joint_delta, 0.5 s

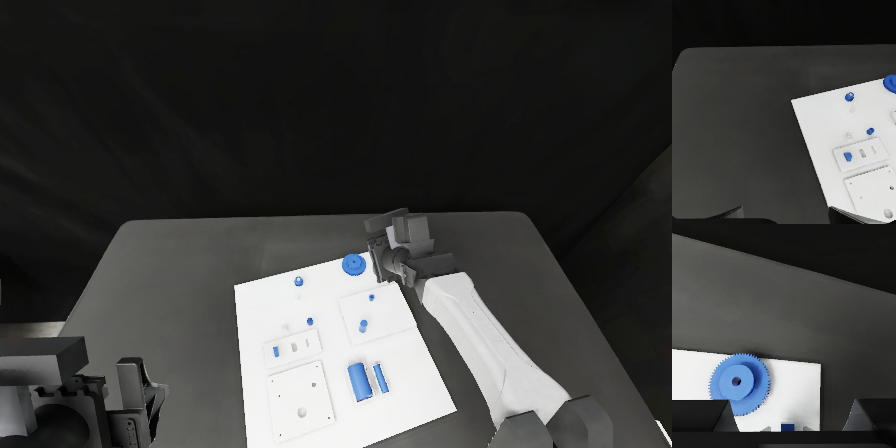R joints 8 146 128 -30 -8 -8, 613 -144 34, 64 23 -73, 33 -94 0, 28. L joints -1 72 72 -40 0 1, 341 243 228, 76 -2 -65, -3 -100 0, 74. Camera 269 -7 642, 63 -4 -77, -6 -100 1

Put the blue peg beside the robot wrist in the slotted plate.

R500500504499500500501 L500500500500500500499
